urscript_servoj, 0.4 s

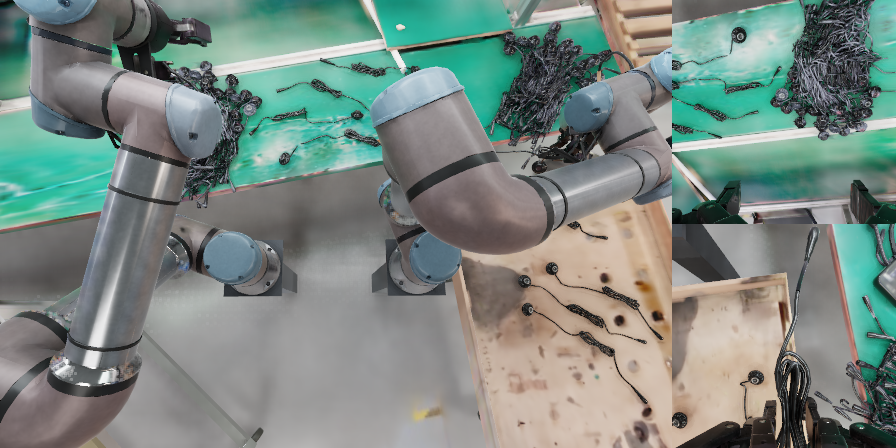R joints 20 -99 118 -109 -90 23, 265 -560 196, 0 0 -100, 100 -3 0, 27. L joints 71 -127 111 -104 -81 -16, 373 287 443, 53 -1 -85, -1 100 -2, 88. Camera -108 0 986, 23 -1 -97, -1 -100 0
servoj([0.3534, -1.7259, 2.0634, -1.9002, -1.5665, 0.3967]) # right
rq_move(177) # right
servoj([1.2463, -2.2245, 1.9383, -1.8073, -1.4167, -0.2842]) # left
rq_move(0) # left

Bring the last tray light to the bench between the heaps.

servoj([0.6612, -1.9617, 2.1178, -1.7200, -1.5643, 0.7548]) # right
rq_move(255) # right
